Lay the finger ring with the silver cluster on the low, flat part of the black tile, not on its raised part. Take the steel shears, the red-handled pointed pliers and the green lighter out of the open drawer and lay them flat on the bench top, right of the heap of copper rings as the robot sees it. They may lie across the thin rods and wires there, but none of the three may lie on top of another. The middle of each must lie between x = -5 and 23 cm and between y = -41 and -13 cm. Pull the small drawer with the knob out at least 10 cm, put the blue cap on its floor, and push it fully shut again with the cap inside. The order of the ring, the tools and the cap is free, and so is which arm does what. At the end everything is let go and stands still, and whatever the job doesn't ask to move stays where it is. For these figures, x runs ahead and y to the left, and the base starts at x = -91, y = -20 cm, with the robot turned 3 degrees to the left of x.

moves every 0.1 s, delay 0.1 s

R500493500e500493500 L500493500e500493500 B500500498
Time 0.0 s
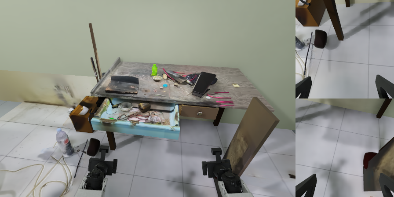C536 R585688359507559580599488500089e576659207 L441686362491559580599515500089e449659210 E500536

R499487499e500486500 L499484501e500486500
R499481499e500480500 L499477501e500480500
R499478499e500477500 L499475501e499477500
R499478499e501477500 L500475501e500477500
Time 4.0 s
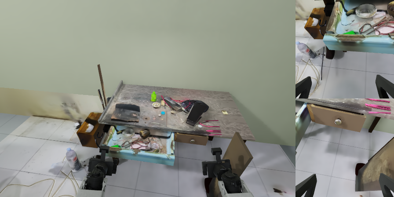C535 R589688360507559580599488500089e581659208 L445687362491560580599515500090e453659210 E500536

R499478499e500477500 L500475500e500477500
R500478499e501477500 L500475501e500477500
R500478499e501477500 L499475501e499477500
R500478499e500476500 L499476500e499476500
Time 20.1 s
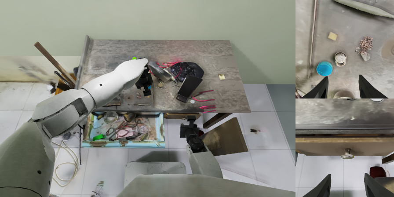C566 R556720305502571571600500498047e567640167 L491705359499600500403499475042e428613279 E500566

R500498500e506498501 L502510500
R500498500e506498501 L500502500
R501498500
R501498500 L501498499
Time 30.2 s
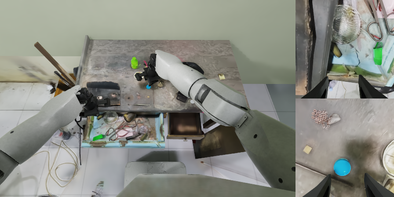C566 R498706369476597490456499590047e556610286 L421703315503600495522495403042e380610225 E500566

L486532431496489500500e493497453
L489548437497490500500e503507457
L492555449497492500500e512515468
L497557460497495500500e519520479
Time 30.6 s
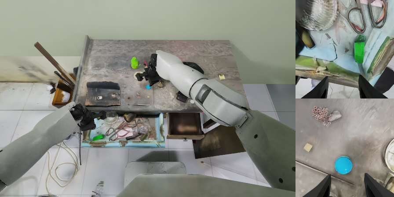C566 R499707369476597489457499590047e556610286 L415716295502600494536493407042e378610212 E500566

L503541477498498500500
L504522496
R500498501 L502507507
L502506506
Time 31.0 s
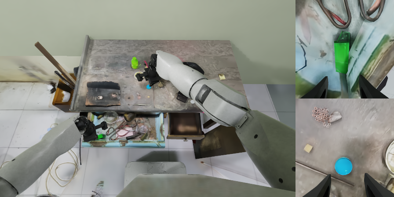C566 R499707369476597489457499590047e556610286 L415727289504599490538489408043e382614208 E500566

R500498500 L502505502
R500497501 L502505499
R500498501 L502505498
R499498500 L502505498
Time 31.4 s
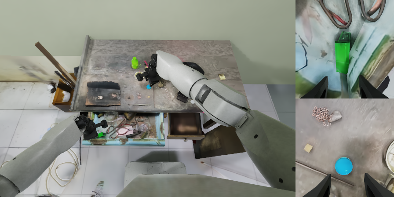C566 R499707369476597489457499590047e556610286 L415727290503600491538490408043e382615209 E500566

R500498500 L502505498
R501498500 L502505498
R500498501 L502505498
L502505498
R499498500 L502505498
L502505498
L502505498
L501499499
L499492499
R500498500 L502493502500501500494
L503496505499501500494
L505502508
L505505510
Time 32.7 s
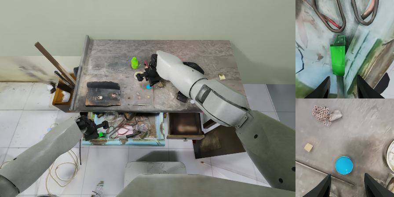C566 R499707369476597489457499590047e556610286 L417727289504599490536489407037e382615209 E500566

L508510506501501500500
L509513500
L505511497
L502507496
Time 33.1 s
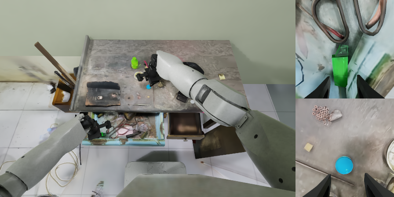C566 R499707369476597489457499590047e556610286 L420732291503600491536491407037e386618210 E500566

L501503493
L500501492
L499500491
L498500489
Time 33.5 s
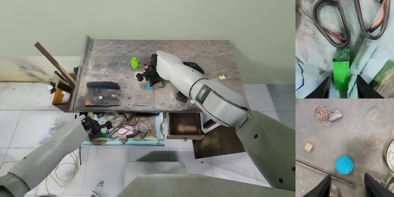C566 R499707369476597489457499590047e556610286 L420733291503600494536493407037e386619210 E500566

L499501490
L500501490
L500501490497500500500
L500501490497500499500
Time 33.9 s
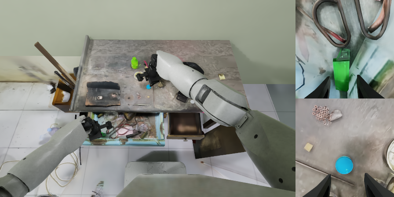C566 R499707369476597489457499590047e556610286 L420733291503600494535494407037e386619209 E500566

L500501490497501499500
L500501490497500500500
L500501491e502500496
L501500493
L499500496
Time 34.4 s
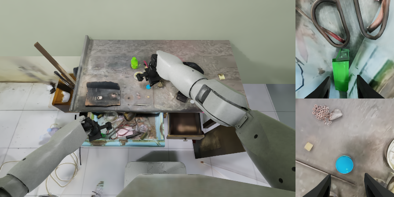C566 R500707369476597489457499590047e556610286 L420733289503600492535491407037e386619209 E500566

hold
hold
hold
hold
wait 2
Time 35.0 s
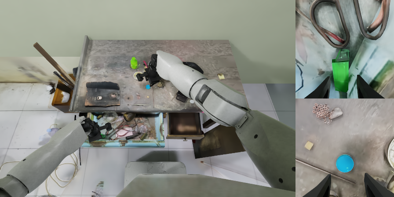C566 R499707369476597489457499590047e556610286 L420733288503600492535491407037e386619208 E500566

hold
L500498501
L500498500
L500498500
R498507497 L501503503
R495515493 L502509505501498500500
R495517493 L503510505
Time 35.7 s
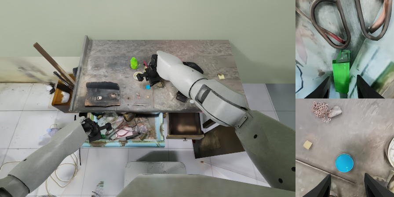C566 R500710370477597490457499590047e554610286 L420735289503600491537491407037e387620208 E500566

R493516493 L504510503
R495510496 L503506502
R496505499 L502504501
R497500501500499500460e484492501 L502502501500500500464
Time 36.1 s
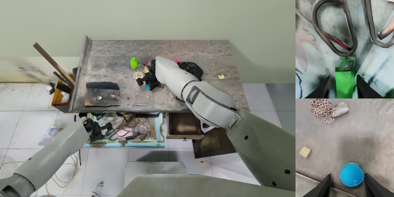C566 R499716367476596489457500590047e546609285 L420738289503600491538491408036e390622209 E500566

R497496502500500500460 L502502502501500500464
R496495503501500501468 L501501505502501500477
R499497501500500501473 L501501505502501500477
R499498500500500500473 L501501505502501500477
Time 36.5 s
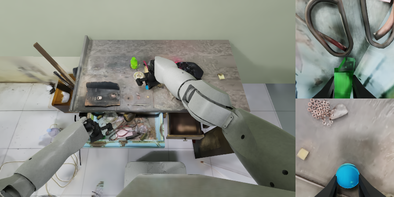C566 R498716367477597489455500590028e544608285 L421738288504599490538489408025e390622209 E500566

R499498500500500500473 L500501504
R500486501 L499496505
R500475501 L498492505
R504466501e553509500 L497483505
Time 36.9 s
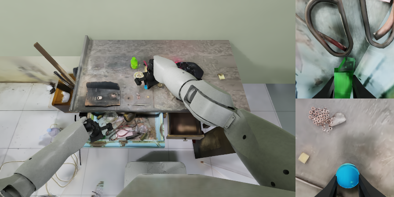C566 R494711367476596489454499589028e550609286 L421738288504599490538490408024e389621209 E500566

R511465501 L496474506
R510480501 L495458506
R505495499 L494447506
R501501497 L494442506
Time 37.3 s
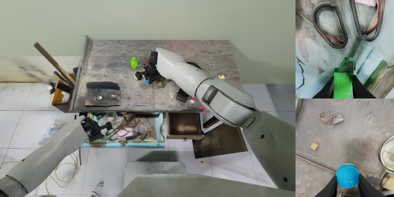C566 R500702369477597490456499590028e563611286 L422726288504599490537489408024e383616207 E500566

R498501497 L494444507
R498500498 L495454506e483478495
R497499498 L496462507e488484495
R498499498 L498478506
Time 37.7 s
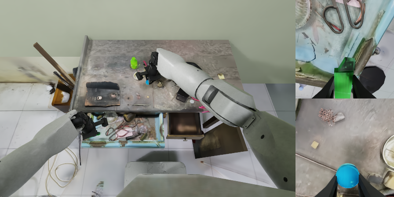C566 R499702368476597489456499590028e563611286 L420708289504599491538490408024e376608206 E500566

L500491503
L499494505
L498493507
L498493508
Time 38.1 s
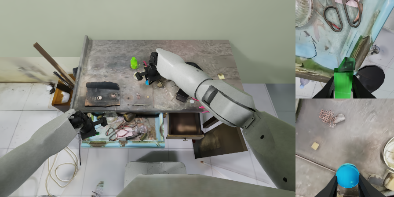C566 R499702368477597489455499590028e562611286 L420707288504599490537489408024e375607205 E500566

L499493508
L499495506
L499496505
L499496503
L499496502
L499497502
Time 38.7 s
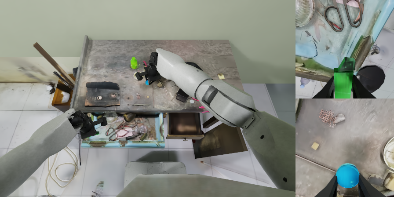C566 R499702368477597489456499590028e562611286 L420707288504599490537489408024e375607205 E500566

L500498501
hold
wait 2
R508499492500502500490 L510498506
R517499483500504500490 L520498512500502500490
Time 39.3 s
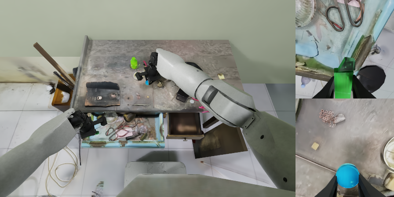C566 R497701367476597490456499590028e566613285 L420707289503600491537490408024e376608206 E500566

R529502474500506500490 L537496525501504500490
R534505476499506499490 L531496520
R538505473499506499490 L538495527501503498490
R528501479500505500490 L523495519e517515513
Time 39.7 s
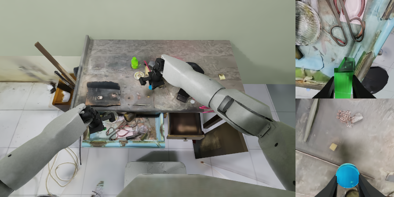C566 R506702358476597491462499593028e579617279 L431706295503600491533491406024e381613212 E500566

R529499474500505501490 L534495527501503500490e525521521
R526500478500505500490 L528497518
R530501470500505500490 L543498522500503498490
R527502478500505499490 L527496516
